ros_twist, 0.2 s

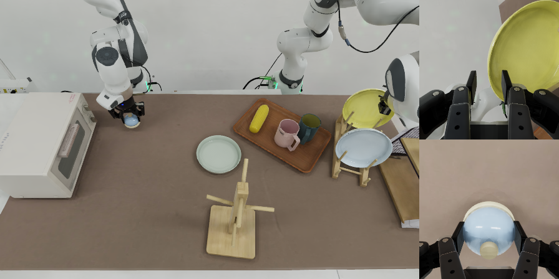R 339 -356 59, -7 -1 -100, 14 -99 0, 62. L 393 602 271, -77 32 -55, 51 -21 -83, 34. Camera 1049 -55 881, -59 3 -81, 2 100 2

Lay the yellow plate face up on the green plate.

right_twist: {linear: {x: 0.008, y: 0.011, z: 0.001}, angular: {x: 0.00, y: 0.00, z: 0.00}}
right_gripper: {position: 0.022}
left_twist: {linear: {x: -0.009, y: -0.001, z: 0.003}, angular: {x: 0.00, y: -0.01, z: 0.00}}
left_gripper: {position: 0.034}
